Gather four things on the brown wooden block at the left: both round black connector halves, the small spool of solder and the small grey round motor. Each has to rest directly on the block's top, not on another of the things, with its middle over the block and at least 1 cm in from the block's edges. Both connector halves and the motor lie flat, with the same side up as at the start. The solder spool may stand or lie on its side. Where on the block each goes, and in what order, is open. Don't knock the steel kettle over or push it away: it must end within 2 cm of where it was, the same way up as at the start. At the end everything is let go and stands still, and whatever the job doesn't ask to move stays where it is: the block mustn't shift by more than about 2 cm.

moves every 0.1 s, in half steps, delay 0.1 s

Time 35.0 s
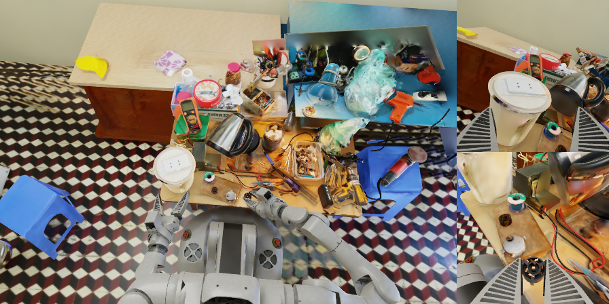C564 R525832358450571549570499572033e614771250 L449792347509536593594467503119e451750182

R455494539
R457490547
R447496546502498500490
R442492551
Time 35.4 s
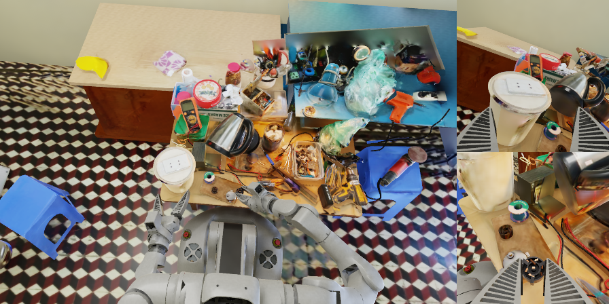C564 R515832364449571548569500573033e606777260 L449792347509536593594467503119e451750182

R444498552502498500490
R447504546
R455504539502498500490
R466504531
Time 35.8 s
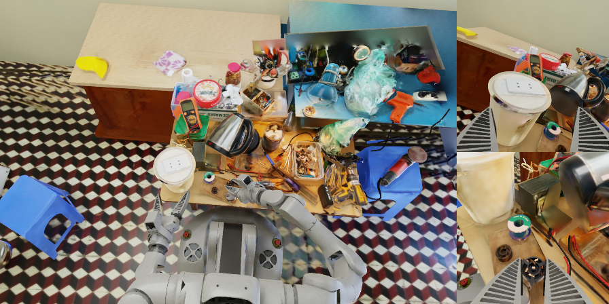C564 R504833373448571548568500573033e597781270 L449792347509536593594467503119e451750182

R481514517
R491522509
R496524502e506496502
R496520502e506496502
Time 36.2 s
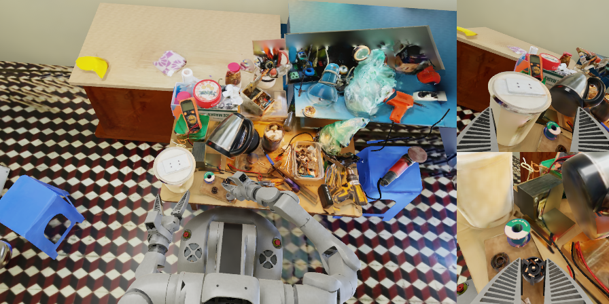C564 R501836376448571548568500574033e594782273 L449792347509536593594467503119e451750182

R500516504
R500516502
R500514502
R498514500
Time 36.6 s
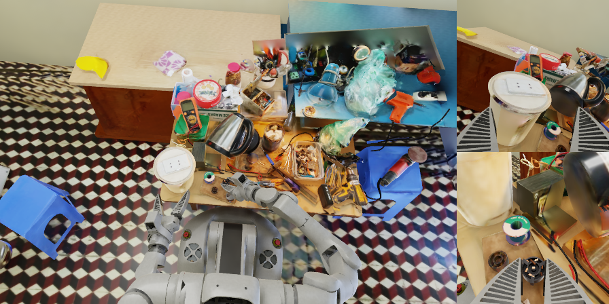C564 R501839376448571548568500574033e595781273 L449792347509536593594467503119e451750182

R498514500
R496512500
R498508500500498500517
R498504498500498500517
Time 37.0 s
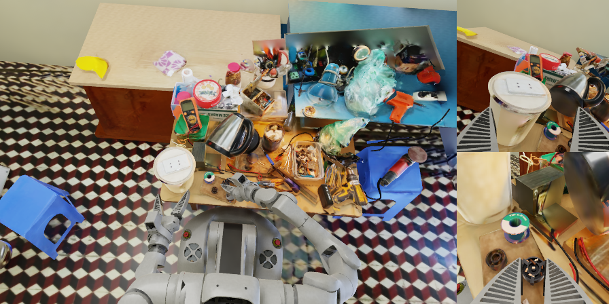C564 R501841377448571548568500574033e594781273 L449792347509536593594467503119e451750182

R500502500502500498512
hold
R500504496
R500504498
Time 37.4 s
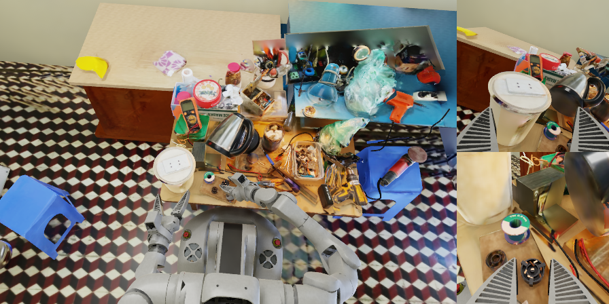C564 R500841377448571548567499574048e594781273 L449792347509536593594467503119e451750182

R500504498
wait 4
R506474494
R511446489
R525418480500500502527
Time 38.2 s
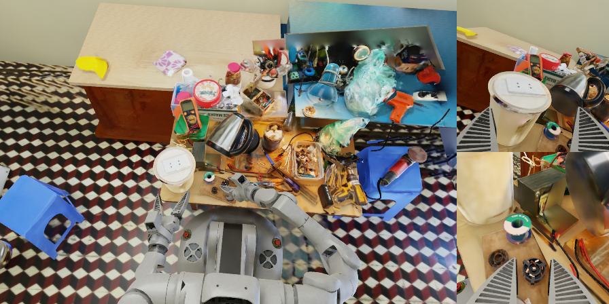C564 R501838376448571548567499574048e595781273 L449792347509536593594467503119e451750182

R536410467500500500527
R539422461500498498540
R537432459498498500529
R524464476498500500514
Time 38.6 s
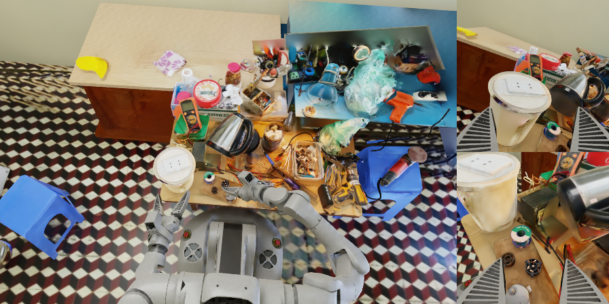C564 R507820370448570548567499574094e600778272 L449792347509536593594467503119e451750182

R507494489e518486501
Re516488505
R504494506
R500494504
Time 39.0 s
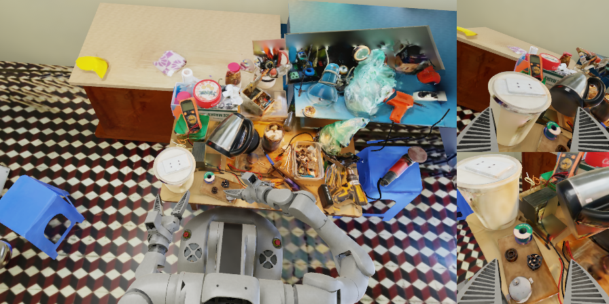C564 R509818368448571548567499574101e603776272 L449792347509536593594467503119e451750182

R498494502
R498496502
hold
hold
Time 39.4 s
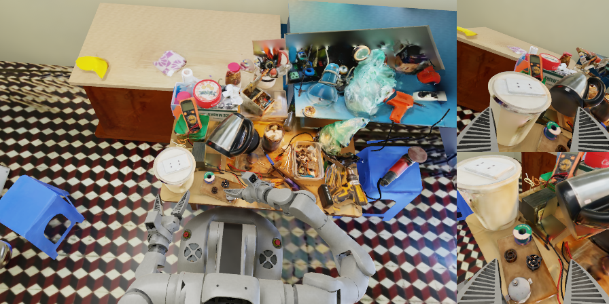C564 R509818368448571548567499574101e603776272 L449792347509536593594467503119e451750182

hold
hold
hold
hold
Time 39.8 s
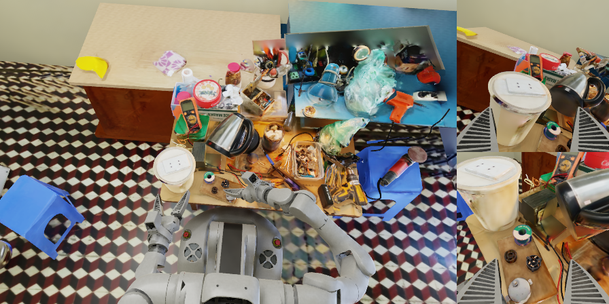C564 R509818368448571548567500574101e603776272 L449792347509536593594467503119e451750182

hold
hold
hold
hold
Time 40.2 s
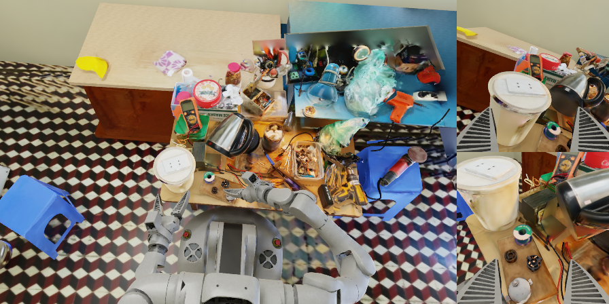C564 R509818368448571548567500574101e603776272 L449792347509536593594467503119e451750182

hold
hold
hold
hold
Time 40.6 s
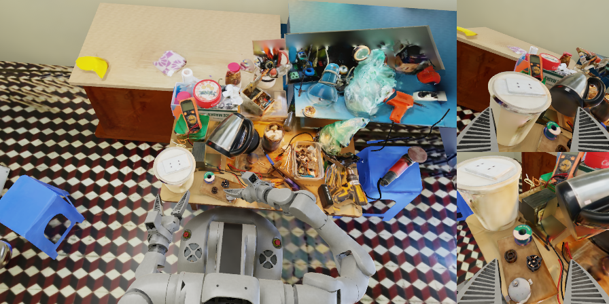C564 R509818368448571548567500574101e603776272 L449792347509536593594467503119e451750182

done
